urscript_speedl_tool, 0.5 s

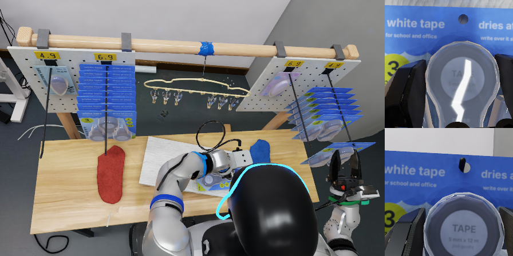R 526 604 241, -10 -50 86, 99 -5 9, 47. L 303 891 269, 51 85 12, 22 0 -98, 46. Camera 939, 17 89 42, 98 -19 0

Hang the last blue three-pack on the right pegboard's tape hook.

speedl(in_tool([0.000, 0.000, -0.001, 0.00, -0.01, 0.00]), a=5) # right
rq_move(166) # right
speedl(in_tool([-0.024, -0.034, -0.015, 0.36, 0.00, -0.57]), a=5) # left
rq_move(166) # left
